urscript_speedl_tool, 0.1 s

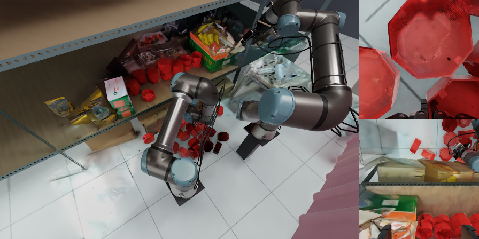R 386 503 891, -24 88 40, -85 0 -53, 88. L 115 1244 820, 1 100 0, -19 0 -98, 5. Camera 1279, 0 82 57, 100 0 0

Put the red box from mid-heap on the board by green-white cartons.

speedl(in_tool([0.000, 0.000, 0.000, 0.00, 0.00, 0.00]), a=5) # right
rq_move(0) # right
speedl(in_tool([0.001, 0.005, -0.096, 0.00, 0.00, 0.00]), a=5) # left
rq_move(255) # left
